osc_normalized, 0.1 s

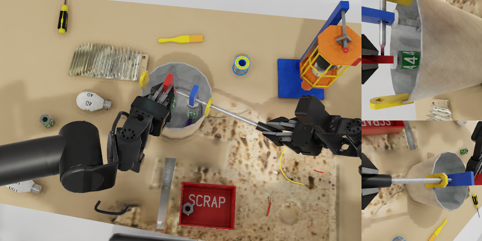R 410 -189 181, 18 69 -70, 95 -31 -6, 20. L 475 70 202, 81 -27 -52, 31 95 0, 12. Camera 159 1 1087, 27 3 -96, 10 -99 0

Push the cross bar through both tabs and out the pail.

[0.000, 0.000, 0.000, 0.000, 0.000, 0.000, 1.00, -0.012, -0.031, 0.000, 0.000, 0.000, 0.000, 1.00]
